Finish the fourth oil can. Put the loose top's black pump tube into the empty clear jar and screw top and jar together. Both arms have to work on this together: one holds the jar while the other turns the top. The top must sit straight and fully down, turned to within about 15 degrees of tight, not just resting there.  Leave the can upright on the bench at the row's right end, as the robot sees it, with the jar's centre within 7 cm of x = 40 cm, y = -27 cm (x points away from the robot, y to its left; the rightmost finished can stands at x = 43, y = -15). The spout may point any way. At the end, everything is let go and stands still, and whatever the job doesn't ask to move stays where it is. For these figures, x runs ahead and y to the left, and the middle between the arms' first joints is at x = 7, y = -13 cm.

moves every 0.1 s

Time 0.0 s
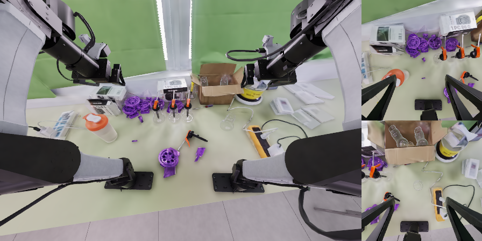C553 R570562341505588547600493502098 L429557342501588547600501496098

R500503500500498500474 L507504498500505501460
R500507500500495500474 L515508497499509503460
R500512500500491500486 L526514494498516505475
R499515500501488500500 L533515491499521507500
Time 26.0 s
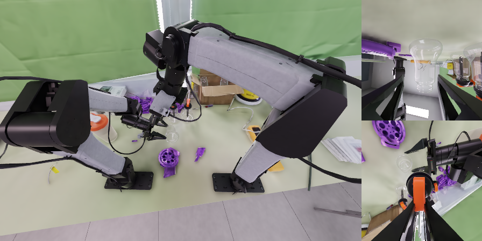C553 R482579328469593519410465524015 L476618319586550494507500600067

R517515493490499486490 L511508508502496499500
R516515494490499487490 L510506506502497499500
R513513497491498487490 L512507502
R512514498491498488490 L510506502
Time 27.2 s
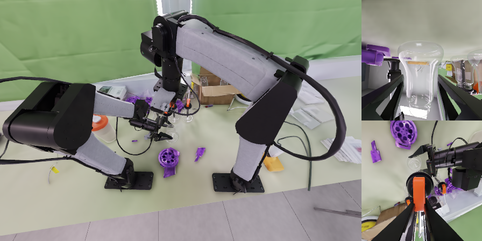C553 R485580328482598511406480526015 L483622321587550496504500600067

R507512496495499494490
R505507497497499496490
R503503498
R502502498
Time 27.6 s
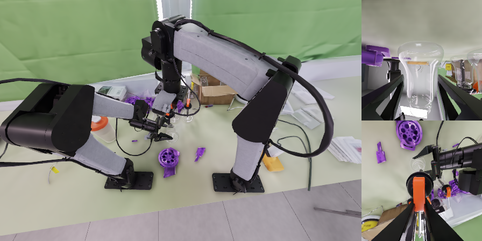C553 R487582327486599508405484526015 L483622321587550497504499600067

hold
hold
hold
L500500499500500500492
L500500499500500500492
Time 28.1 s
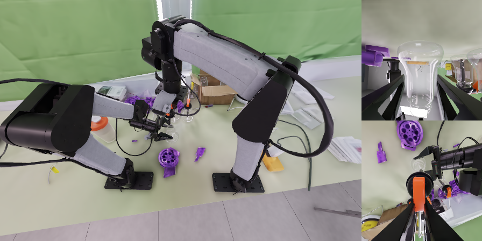C553 R487582327486599507404485525015 L483622321587549498504498600062

L500500499500500500484
L500500500500500500484
L500500500500500500484
L500500500500500500484
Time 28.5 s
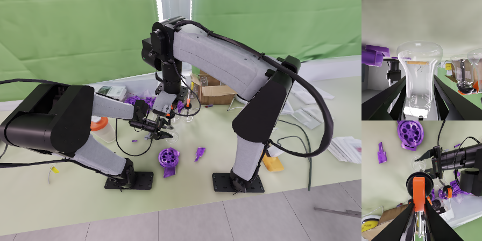C553 R487583327487599507404485526015 L483622321587549498504498600047

L500500500500500500492
L500500500500500500492
L500500500500500500492
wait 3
R499501500499501500490
R499503499
R498506499498501499490
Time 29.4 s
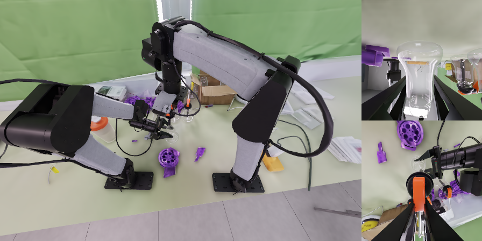C553 R487583327487599507404485526015 L483622321587549498504498600047

R498509499497501498490
R497509500497501498490
R497511501496501498490
R497512501496501498490
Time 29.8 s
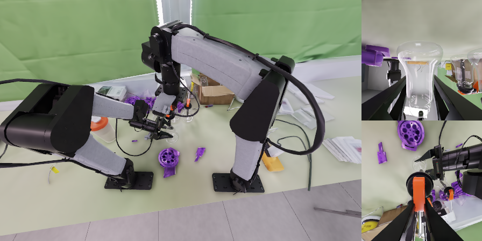C553 R487585327489599505404488526015 L483622321587549498504498600047

R497510500497501498490
R496510500497501498490
R496510500497501498490
R497511501497501498490
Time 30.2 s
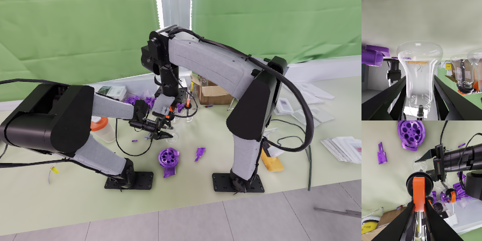C553 R486587328491599504404490526015 L483622321587549498504498600047

R497511501497501498490
R497510501497501498490
R497510501497501498490
R497511501497501498490
